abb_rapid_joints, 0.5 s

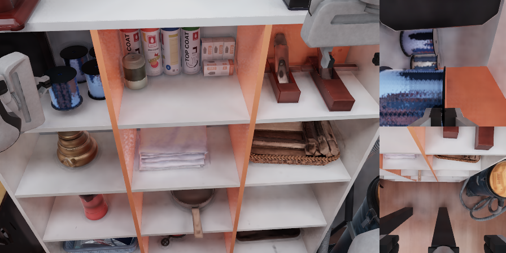R joints 0 -43 1 -145 0 103 46, 327 -300 619, 1 -1 -100, 1 -100 1, 78. L joints -23 17 41 -139 -126 103 107, 576 346 430, 81 -58 -10, 6 -7 100, 3. Camera -141 10 907, 74 -4 -67, -6 -100 -1
T_ROB_R: MoveAbsJ [0.4,-43.1,0.8,-145.4,0.3,103.0,45.5], vmax, fine, tool0;
T_ROB_R: g_MoveTo 78.0;
T_ROB_L: MoveAbsJ [-23.1,17.3,40.8,-138.8,-125.8,103.4,107.1], vmax, fine, tool0;
T_ROB_L: g_MoveTo 2.7;

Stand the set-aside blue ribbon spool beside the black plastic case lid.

T_ROB_L: MoveAbsJ [-21.0,30.0,38.9,-124.9,-129.4,102.6,99.4], vmax, fine, tool0;
T_ROB_L: g_MoveTo 0.0;
